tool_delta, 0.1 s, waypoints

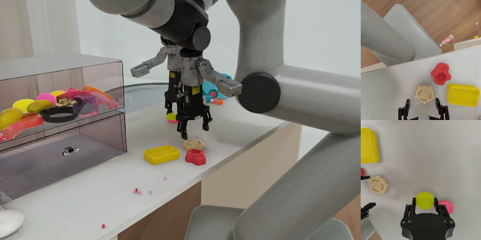R -20 328 1005, -6 99 -10, -55 5 84, 48. L 40 330 863, 6 99 9, -79 10 -61, 68. Camera 380, 0 33 94, 100 0 0

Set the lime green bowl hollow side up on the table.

R501498491512519489489 L489506491520491486501
